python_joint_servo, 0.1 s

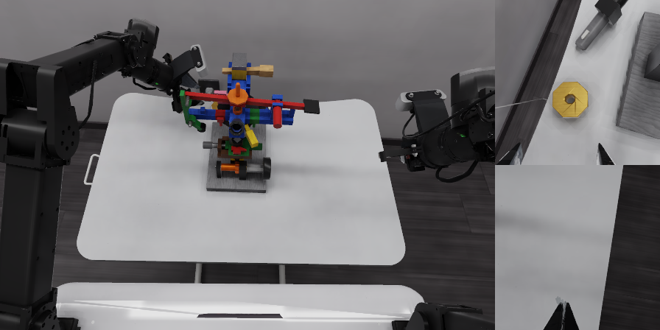R joints -2 76 56 -47 -3 -10, 305 -308 190, 38 5 -92, 14 -99 0, 0. L joints -9 143 117 -37 36 59, 543 110 78, 22 -64 -74, -96 -27 -6, 51. Camera 0 -1 700, 48 -2 -88, 1 -100 3
right.servo_j([-0.033, 1.319, 0.984, -0.813, -0.058, -0.176])
right.gripper.move(0.000)
left.servo_j([-0.149, 2.499, 2.034, -0.652, 0.624, 1.028])
left.gripper.move(0.051)

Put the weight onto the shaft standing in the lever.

left.servo_j([-0.156, 2.546, 2.058, -0.613, 0.662, 0.997])
left.gripper.move(0.052)
